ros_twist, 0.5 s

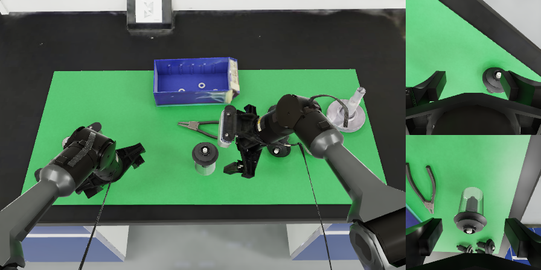R 369 -60 131, 10 50 -86, -99 9 -6, 81. L 319 203 105, 20 6 -98, -57 82 -7, 82. Camera -2 -5 849, 50 1 -87, 0 -100 -1

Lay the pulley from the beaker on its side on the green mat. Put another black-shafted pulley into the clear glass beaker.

right_twist: {linear: {x: 0.004, y: 0.025, z: -0.004}, angular: {x: 0.15, y: 0.06, z: -0.08}}
right_gripper: {position: 0.082}
left_twist: {linear: {x: 0.002, y: 0.021, z: 0.009}, angular: {x: 0.13, y: -0.06, z: -0.13}}
left_gripper: {position: 0.082}
